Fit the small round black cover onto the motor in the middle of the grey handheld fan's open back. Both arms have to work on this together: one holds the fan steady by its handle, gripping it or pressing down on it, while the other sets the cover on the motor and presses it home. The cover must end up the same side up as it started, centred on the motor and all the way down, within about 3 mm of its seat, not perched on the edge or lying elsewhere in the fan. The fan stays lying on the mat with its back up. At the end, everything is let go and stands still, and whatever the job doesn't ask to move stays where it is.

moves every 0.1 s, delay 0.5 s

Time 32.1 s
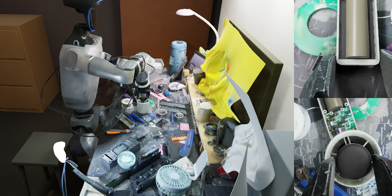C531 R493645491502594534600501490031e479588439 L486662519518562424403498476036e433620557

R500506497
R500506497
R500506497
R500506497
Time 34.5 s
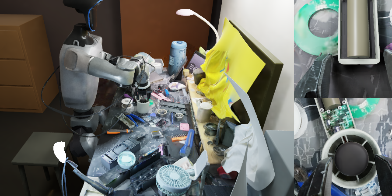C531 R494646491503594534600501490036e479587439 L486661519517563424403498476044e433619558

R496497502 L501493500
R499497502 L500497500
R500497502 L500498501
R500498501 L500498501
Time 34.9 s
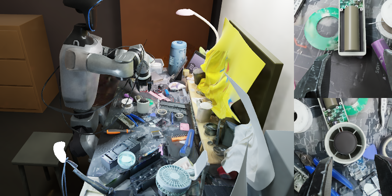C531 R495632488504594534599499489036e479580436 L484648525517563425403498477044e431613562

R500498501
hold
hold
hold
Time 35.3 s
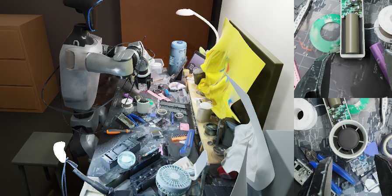C531 R493631488503594534600501490036e478578435 L485645525517562424403498476044e430611563

hold
hold
hold
hold
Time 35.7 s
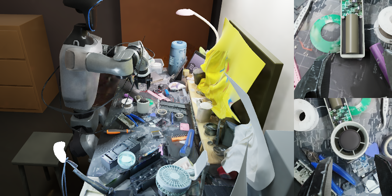C531 R493630488502594535600501490036e478578436 L485645525518562424403498476044e430611563

hold
hold
hold
hold
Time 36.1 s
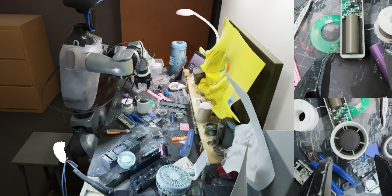C531 R493630488502594535600501490036e478578435 L485645525518562424403498476044e430611563

hold
hold
hold
hold
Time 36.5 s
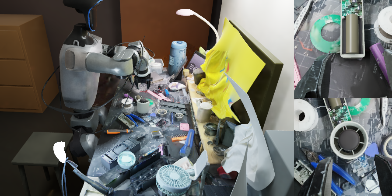C531 R493630488502594535599501490036e478578435 L485645525518562424403498476044e430611563

done
